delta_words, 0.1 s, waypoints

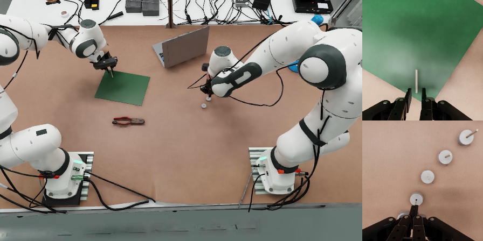R 183 1015 609, 0 100 0, 100 0 2, 3. L -421 1050 802, 0 100 -1, -94 0 -33, 22. Camera 1076, 2 91 40, 100 -2 0

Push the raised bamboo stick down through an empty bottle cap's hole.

R down 3 close 3 L down 4 away 2 tipaway 0 close 1
